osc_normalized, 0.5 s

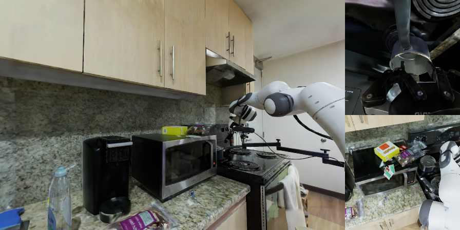R 474 -661 181, 54 -2 -84, -7 99 -7, 52. Camera 327 539 353, 47 -88 4, -88 -47 0

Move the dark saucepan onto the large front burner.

[-0.002, -0.123, -0.168, -0.022, -0.033, 0.358, -0.19]
